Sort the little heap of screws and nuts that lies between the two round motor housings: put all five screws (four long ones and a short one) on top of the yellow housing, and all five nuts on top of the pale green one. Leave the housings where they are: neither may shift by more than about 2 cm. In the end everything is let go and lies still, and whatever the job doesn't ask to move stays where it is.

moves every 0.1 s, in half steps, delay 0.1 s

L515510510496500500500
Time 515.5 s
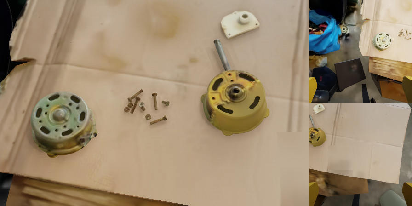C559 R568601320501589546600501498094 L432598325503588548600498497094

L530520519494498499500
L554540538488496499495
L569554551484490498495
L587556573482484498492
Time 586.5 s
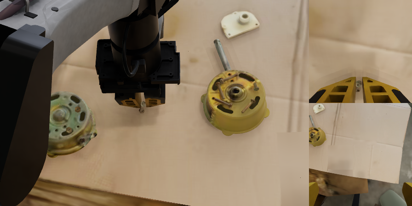C559 R568601320501589546600501498094 L486672356501600499600499501006

L449380509510502497500
L408402490502502502500
L388430496504502500500
L387450506512504499500
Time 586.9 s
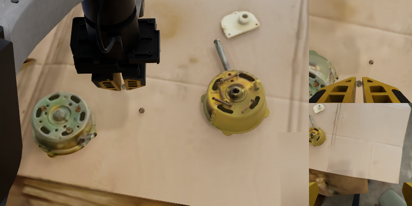C559 R568601320501589546600501498094 L475660355501600498600499502006

L395468505512504499500
L401478504510504501500
L436488501508506501500
L466496500506508501500
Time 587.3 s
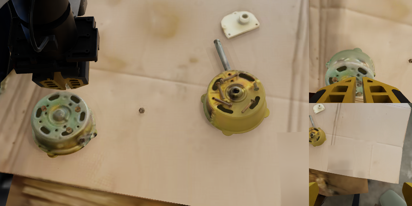C559 R568601320501589546600501498094 L460661355501600498600499504006

L496510498504508502500
L511522495500506502500
L511518495
L509512495
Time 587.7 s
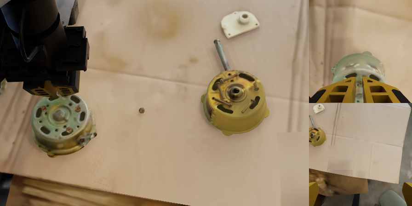C559 R568601320501589546600501498094 L460664354501600499600499502006

L500508498
L498506500
L496504500
L496502500
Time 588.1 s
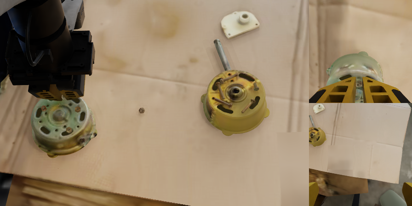C559 R568601320501589546600501498094 L461665354501600498600499501006

L496502500
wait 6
L498494502502502500514
L500484504504502500508
L501454510512504497500
L504422519521504496500
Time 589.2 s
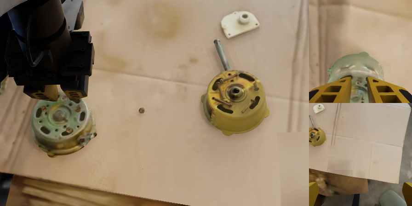C559 R568601320501589546600501498094 L461665354501600498600499501014

L510404519523508496500
L516388520525510495500
L553428516514526497500
L588478505500540500500
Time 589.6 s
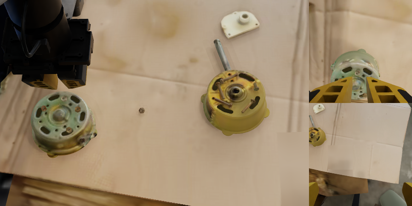C559 R568601320501589546600501498094 L463657356502600504600499498014

L614500506500550500500
L620514510504552498500
L582528501502540500500
L551536493500530500500
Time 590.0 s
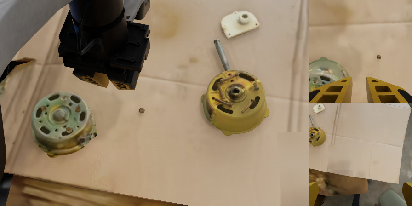C559 R568601320501589546600501498094 L481661354501600501596499472014

L526542497500516500500
L513550491496506502500
L507542491
L505532492496502502500
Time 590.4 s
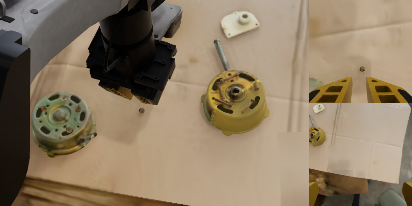C559 R568601320501589546600501498094 L485669354501600501594499467014

L507514495
L506504497
L504500498
hold
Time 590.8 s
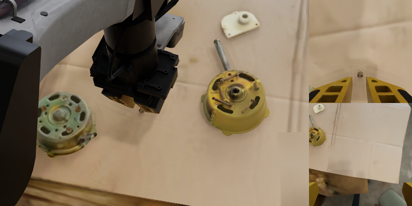C559 R568601320501589546600501498094 L485671353501600500594499466014

hold
L502510498
L500518498498500502500
L498520496494500501500
L498520496494500503500
L498512498
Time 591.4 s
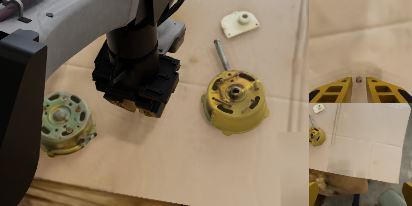C559 R568601320501589546600501498094 L485674353500600499594500466014

L500506498
L500500500500500500495
L502496502500500500495
L498498502500500500495
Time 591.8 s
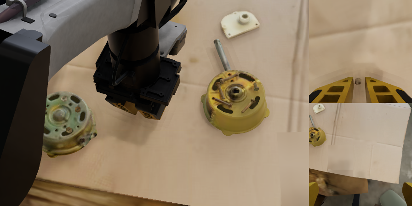C559 R568601320501589546600501498094 L486674352500600499594500465009

L498500502500500500495
L498500502500500500495
L496500502500500500495
hold
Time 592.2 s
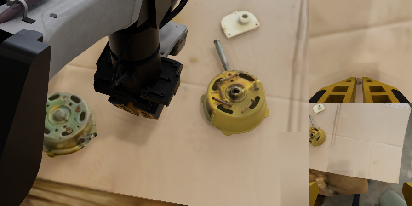C559 R568601320501589546600501498094 L486674352500600499594500465005

hold
L498500502498500500506
hold
L495466508506500497500
L491434513513500493500
L490410515515502494500
L490390519517502492500
L458390502511500495500
L427398486504500498500
L409416482506500497500
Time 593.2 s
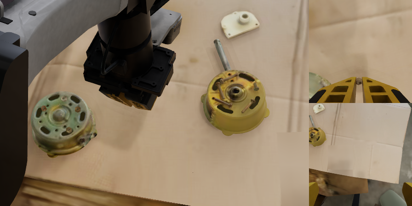C559 R568601320501589546600501498094 L481663351500600499594499465005

L405438484510502497500
L408460478508504497500
L410470477508506497500
L416480479508504499500
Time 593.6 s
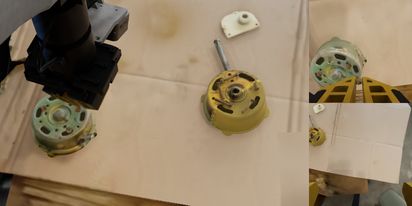C559 R568601320501589546600501498094 L465660346500600499594499467005

L421484484508502499500
L451500491506504499500
L477514494502506498500
L503516494500506498500
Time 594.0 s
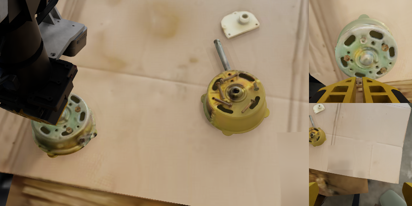C559 R568601320501589546600501498094 L456663344500600499594499467005

L515516494498504500500
L515512495
L510510497
L504504498
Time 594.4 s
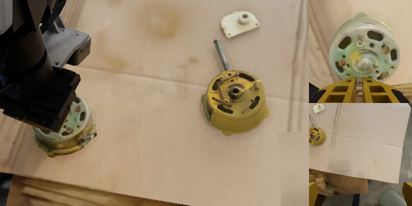C559 R568601320501589546600501498094 L457665343500600498594499465005

hold
hold
hold
L502492502502500498514
L502484502504500498505
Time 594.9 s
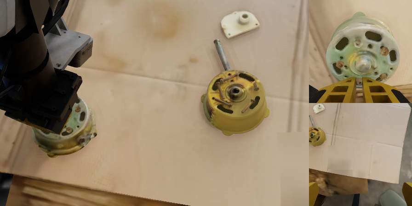C559 R568601320501589546600501498094 L457666343500600498594499465010

L499456512513500495500
L496428524521500494500
L500406522525500495500
L506390521527502495500
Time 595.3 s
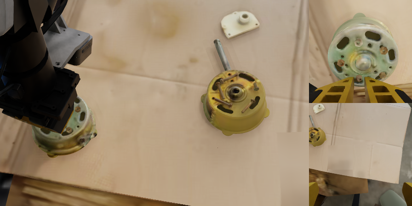C559 R568601320501589546600501498094 L457662344501600501594500465010

L508344523537502492500
L508306521545500491500
L507294529549500489513
L507306533547500491513
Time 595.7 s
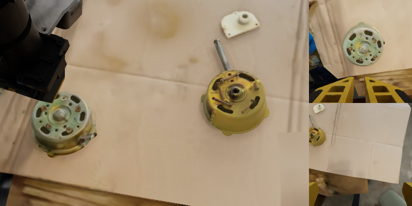C559 R568601320501589546600501498094 L457639346504598517594503465016

L504358535533500493536
L504400537521500496529
L505418531515500495540
L505428527512500497530
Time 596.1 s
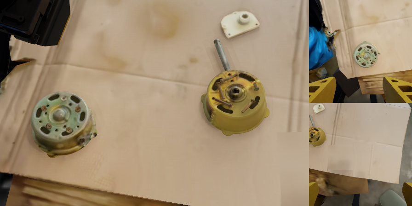C559 R568601320501589546600501498094 L459621352506595531594505466065

L503462514504500498529
L501488508500500498515
L500502502498500500507
hold
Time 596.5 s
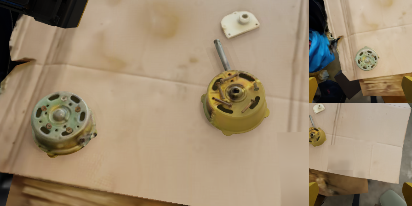C559 R568601320501589546600501498094 L459619354506595531594505466093

L498492498
L498490498
L500490498
L498490498
L498490498
L498490498
L498490498
L498490498
L500490498
L500490500
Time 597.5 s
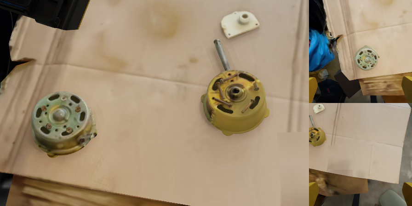C559 R568601320501589546600501498094 L459619353506595530594505466093

L500490502
L500490502
L502490502
L502490502
L500490502
L500490502
L500490502
L500490502
L502490502
L502490502
L500494500
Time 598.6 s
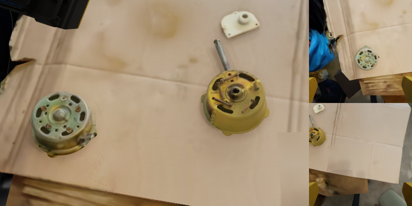C559 R568601320501589546600501498094 L459618354506595531594505466093

L500496500
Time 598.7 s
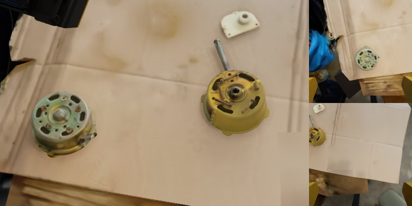C559 R568601320501589546600501498094 L459618354506595531594505466093

done
